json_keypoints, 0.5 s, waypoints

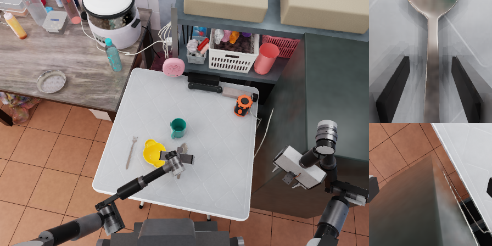R 293 -428 326, -4 5 -100, 69 73 1, 82. L 470 -33 23, 25 -15 -96, -18 -98 10, 30. Camera 43 -24 1313, 44 -2 -90, -1 -100 2
{"right": {"points": [297.5, -434.0, 446.0, 257.7, -465.0, 325.8, 327.5, -391.1, 326.6]}, "left": {"points": [439.5, -15.0, 137.7, 465.3, -57.1, 25.4, 474.4, -8.1, 20.4]}}

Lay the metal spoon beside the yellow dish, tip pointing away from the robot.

{"right": {"points": [297.5, -434.0, 446.0, 257.8, -465.0, 325.8, 327.5, -391.1, 326.6]}, "left": {"points": [441.1, 39.6, 217.4, 467.0, -3.0, 105.4, 476.1, 45.8, 100.1]}}
